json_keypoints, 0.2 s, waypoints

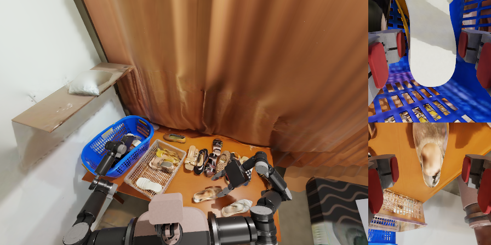R 292 -292 136, -7 51 -85, -99 -14 0, 101. L 754 348 115, 58 -16 -80, 63 -54 56, 86. Camera -85 -70 1268, 67 -2 -74, -7 -100 -4
{"right": {"points": [300.9, -353.6, 238.6, 351.9, -283.5, 136.1, 232.6, -300.2, 136.1]}, "left": {"points": [684.2, 366.3, 210.3, 787.2, 319.1, 144.2, 721.1, 376.2, 84.8]}}

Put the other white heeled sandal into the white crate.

{"right": {"points": [300.8, -353.3, 238.5, 351.7, -283.3, 136.0, 232.6, -300.0, 136.0]}, "left": {"points": [685.1, 365.5, 208.0, 787.8, 318.2, 141.9, 722.2, 375.1, 82.7]}}
